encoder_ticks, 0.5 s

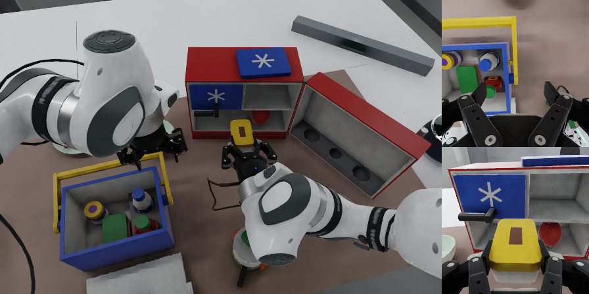R joints 31 -7 4 -142 -118 133 142, 552 -155 205, 97 -10 -23, -11 -99 -3, 57. L joints -20 7 -19 -96 2 104 -36, 501 72 247, 0 -1 -100, 0 -100 1, 85. Camera 135 9 834, 54 -13 -83, -23 -97 0
2399,1974,2094,435,711,3558,3667,57,1823,2132,1828,950,2067,3234,1640,85

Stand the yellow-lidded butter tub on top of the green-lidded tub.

2445,1991,2154,452,789,3501,3621,16,1824,2131,1828,947,2067,3235,1641,84
